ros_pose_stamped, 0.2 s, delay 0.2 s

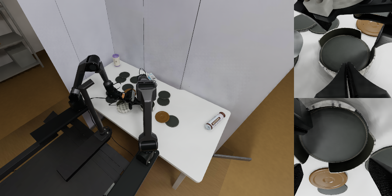R 316 -98 56, 1 -31 -95, 100 8 -2, 99. L 279 -31 48, 49 -71 -50, -82 -57 0, 0. Camera -265 -489 890, 54 39 -74, 59 -81 0
right_pose: {position: {x: 0.3156, y: -0.0982, z: 0.0561}, orientation: {x: 0.667, y: 0.728, z: -0.112, w: 0.107}}
right_gripper: {position: 0.0989}
left_pose: {position: {x: 0.2790, y: -0.0309, z: 0.0479}, orientation: {x: 0.767, y: -0.399, z: 0.444, w: 0.234}}
left_gripper: {position: 0.0000}

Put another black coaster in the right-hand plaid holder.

right_pose: {position: {x: 0.3163, y: -0.1113, z: 0.0675}, orientation: {x: 0.674, y: 0.727, z: -0.097, w: 0.087}}
right_gripper: {position: 0.0998}
